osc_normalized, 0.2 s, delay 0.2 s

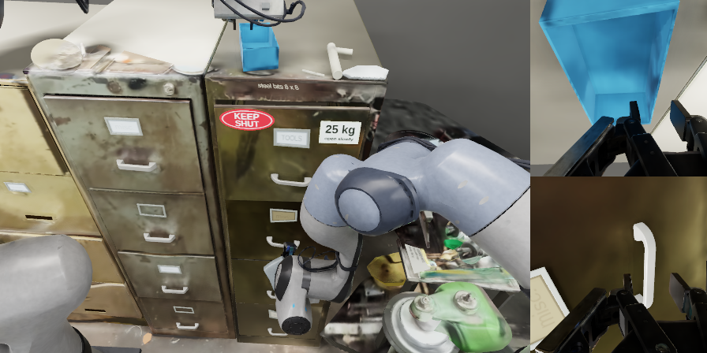R 485 -2 888, 91 5 -41, -41 16 -90, 42. L 669 127 1541, 58 9 -81, -12 99 3, 36. Camera -192 37 1828, 74 3 -67, 4 -100 0

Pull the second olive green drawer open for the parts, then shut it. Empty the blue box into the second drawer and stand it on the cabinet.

[-0.064, -0.005, 0.034, 0.000, 0.000, 0.000, 0.03, -0.056, 0.018, 0.072, 0.000, 0.000, 0.000, 0.18]
